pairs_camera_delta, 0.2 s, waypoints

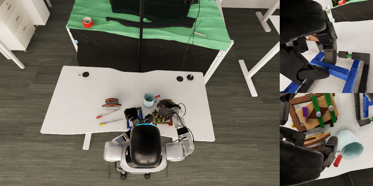R 138 135 1085, -47 63 62, -34 -78 53, 100, tips -5 22 130, -8 141 125, -44 44 62. L -42 165 1149, -13 38 92, 11 92 -36, 12, tips 18 -73 127, 17 -88 130, -33 -36 59. Camera 1129, 2 -50 -87

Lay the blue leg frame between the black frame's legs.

R: position x=+0 y=+0 z=+0 rotation rx=-0.1 ry=+0.0 rz=+0.0 | L: position x=+1 y=+3 z=+4 rotation rx=-0.9 ry=+0.0 rz=-0.6 grip=-12 thumb thumb_x=+0 thumb_y=+0 thumb_z=+0 index index_x=+0 index_y=+0 index_z=+0
